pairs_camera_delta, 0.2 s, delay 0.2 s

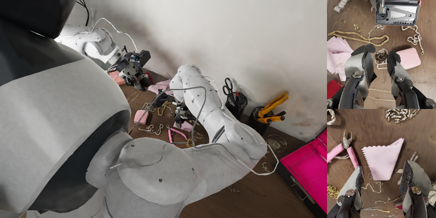R 79 51 983, 0 60 80, 51 -69 52, 57. L -75 -89 960, 70 66 28, -46 72 -52, 17. Camera 846, 0 -59 -80

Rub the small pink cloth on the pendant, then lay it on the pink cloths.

R: position x=+3 y=+2 z=+5 rotation rx=+0.0 ry=+0.2 rz=-0.1 grip=+1 | L: position x=+0 y=+0 z=-1 grip=-15
